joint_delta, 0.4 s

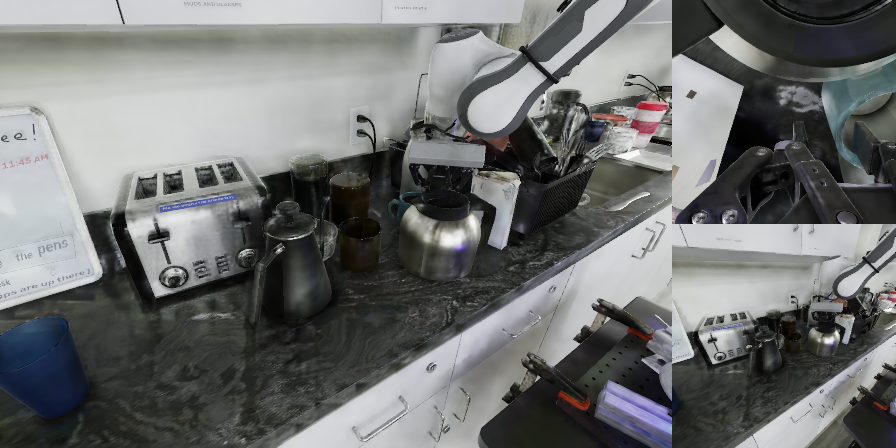R joints -7 5 17 -133 -23 142 76, 537 61 247, 13 -18 -98, 77 64 -1, 39. Camera 54 634 583, 75 -44 -50, -52 -85 -3

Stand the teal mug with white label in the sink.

R500550491510470539523501
